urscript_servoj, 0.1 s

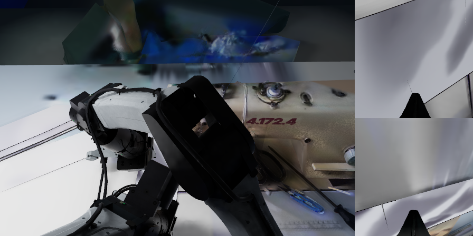R joints 45 134 100 -60 29 -37, 360 84 17, 31 -38 -87, 94 -5 35, 0. L joints -31 63 17 -17 -3 -97, 196 53 16, 42 -19 -89, 82 -34 46, 0. Camera -100 31 675, 66 -1 -75, -2 -100 0
servoj([0.7847, 2.3316, 1.7539, -1.0536, 0.5105, -0.6460]) # right
rq_move(255) # right
servoj([-0.5397, 1.0911, 0.2979, -0.3022, -0.0486, -1.6975]) # left
rq_move(255) # left

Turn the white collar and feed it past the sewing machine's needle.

servoj([0.7724, 2.3368, 1.7291, -1.0445, 0.4741, -0.6724]) # right
servoj([-0.5957, 1.1340, 0.3154, -0.3509, -0.0789, -1.7849]) # left
